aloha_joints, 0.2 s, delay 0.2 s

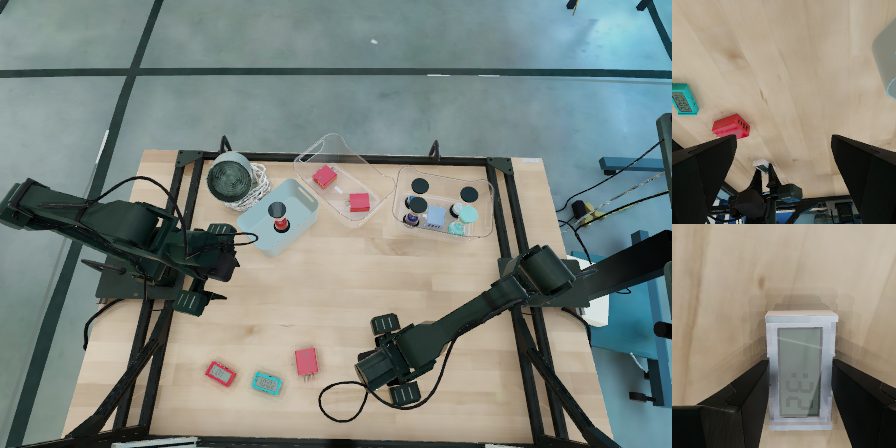R joints 31 121 85 -49 1 15, -198 -106 15, -3 8 -100, 97 24 -1, 33. L joints -13 55 53 -62 0 0, -53 251 175, -10 -41 -90, 97 -25 0, 69. Camera -262 24 935, 41 0 -91, 2 -100 1
[-0.224, 0.966, 0.918, -1.084, 0.000, 0.008, 0.87, 0.545, 2.114, 1.476, -0.850, 0.015, 0.268, 0.41]

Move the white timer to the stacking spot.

[-0.224, 0.966, 0.918, -1.084, 0.000, 0.008, 0.88, 0.525, 2.086, 1.530, -0.932, 0.014, 0.248, 0.00]
